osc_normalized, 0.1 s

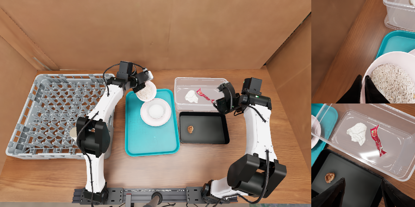R 402 -323 203, 47 23 -85, 42 -91 -2, 48. L 566 53 155, 52 -48 -71, -84 -42 -33, 8. Camera 54 -15 905, 45 0 -90, -1 -100 -1

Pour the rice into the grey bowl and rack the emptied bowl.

[0.000, 0.000, 0.000, 0.000, 0.000, 0.000, -0.01, 0.000, 0.000, 0.000, -0.002, 0.000, -0.004, 1.00]
